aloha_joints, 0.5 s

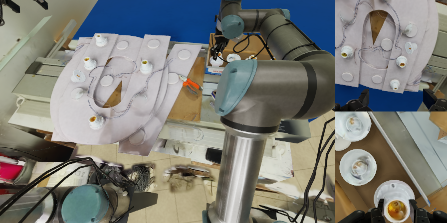R joints 93 -44 60 -107 -90 -53, 778 -108 92, 2 0 -100, -83 56 -1, 44. L joints 102 -93 79 -101 -90 -1, 521 526 484, 41 9 -91, -22 98 0, 88. Camera 78 -7 752, 44 15 -89, 17 -98 -8
[1.775, -1.621, 1.375, -1.757, -1.567, -0.013, 1.00, 1.622, -0.776, 1.049, -1.861, -1.570, -0.919, 0.50]

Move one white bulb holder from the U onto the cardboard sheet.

[1.775, -1.621, 1.375, -1.757, -1.567, -0.013, 1.00, 1.626, -0.744, 1.100, -1.931, -1.571, -0.914, 0.06]
